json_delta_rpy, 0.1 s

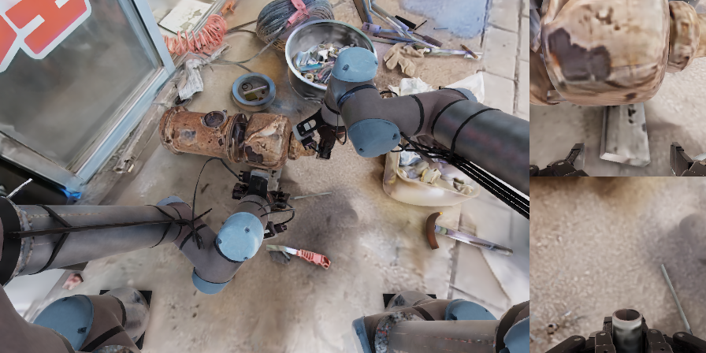R 441 -157 119, -1 2 -100, -98 21 1, 27. L 347 7 74, 63 -13 -77, -21 -98 -1, 87. Camera 71 -3 757, 41 1 -91, 1 -100 -1

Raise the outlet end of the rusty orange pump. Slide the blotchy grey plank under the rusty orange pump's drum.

{"right": {"position": {"x": -0.3, "y": -0.6, "z": -2.5}, "grip": 0.00}}
